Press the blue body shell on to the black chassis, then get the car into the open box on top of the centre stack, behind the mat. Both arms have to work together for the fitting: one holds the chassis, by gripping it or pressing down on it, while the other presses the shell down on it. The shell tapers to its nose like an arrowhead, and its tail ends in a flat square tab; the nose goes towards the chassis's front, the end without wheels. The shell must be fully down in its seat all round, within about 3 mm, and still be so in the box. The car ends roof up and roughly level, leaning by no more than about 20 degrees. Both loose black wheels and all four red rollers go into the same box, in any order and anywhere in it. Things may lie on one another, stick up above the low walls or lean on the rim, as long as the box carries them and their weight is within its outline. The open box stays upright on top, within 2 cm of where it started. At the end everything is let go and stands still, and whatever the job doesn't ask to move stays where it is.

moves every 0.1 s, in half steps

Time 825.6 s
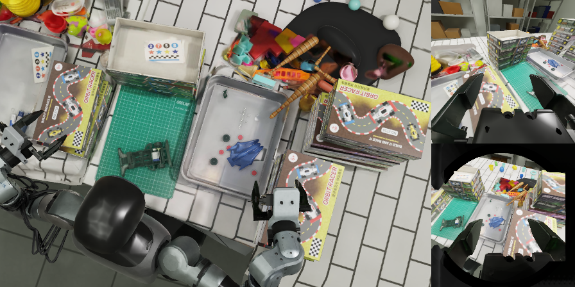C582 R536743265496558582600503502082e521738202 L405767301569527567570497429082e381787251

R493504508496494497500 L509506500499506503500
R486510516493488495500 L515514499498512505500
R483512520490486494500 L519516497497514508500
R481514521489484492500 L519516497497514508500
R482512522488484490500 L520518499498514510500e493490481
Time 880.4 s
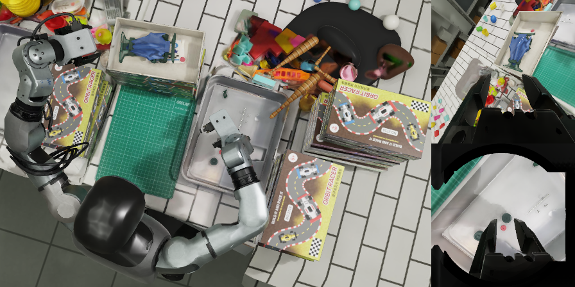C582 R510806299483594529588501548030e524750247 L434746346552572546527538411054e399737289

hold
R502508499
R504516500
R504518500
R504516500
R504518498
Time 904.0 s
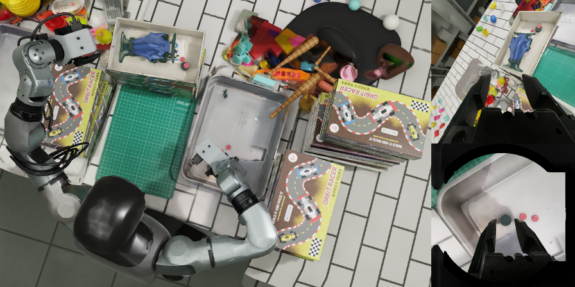C582 R502811282476594525573501569032e529751236 L434746346552572546527538411054e399737289

R501506497
R501504497498500501479
R501504497498500501479
R503504496498500501489
R500504496498500501492
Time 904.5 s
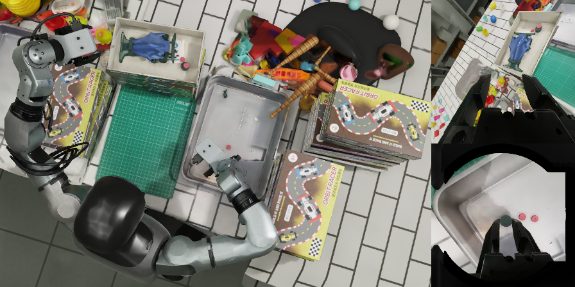C582 R503812282476594525573501569020e529751236 L434746346552572546527538411054e399737289

R498502496498500501492
R500502496498500501492
R500502496
R498502496
R500502496
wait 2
R501478497
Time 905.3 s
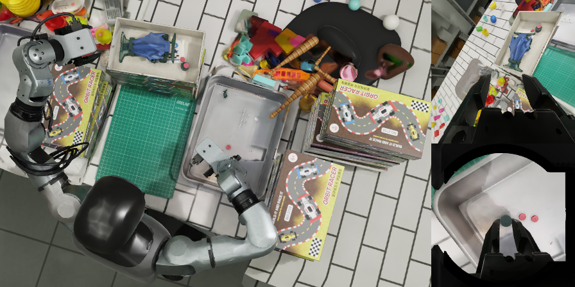C582 R503812282475594524573501569020e529750236 L434746346552572546527538411054e399737289

R500454500
R501424529507512501490
R496406558516522501490
R498402581523534502490
R499406592524538504490
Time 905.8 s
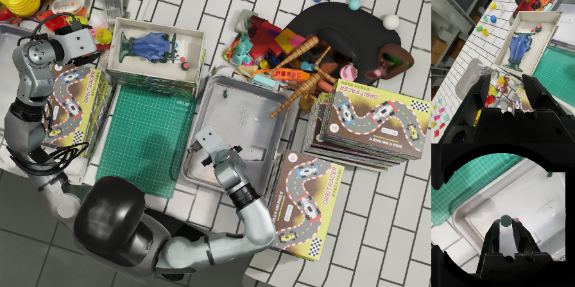C582 R503796291480592534581496559020e527745240 L434746346552572546527538411054e399737289

R502410597527540504490
R504408601527542504490
R501406600527540504490
R505404598529542504490
R506406597529542504490
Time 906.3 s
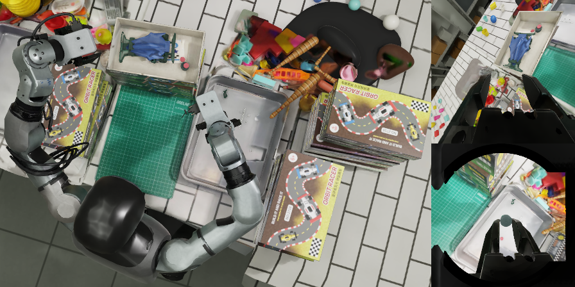C582 R503779313492584554594488532020e519741252 L434746346552572546527538411054e399737289

R504408597530542505490
R490416592529540508490
R484422589531542509490
R465436578532536511490
R450450565531530513490
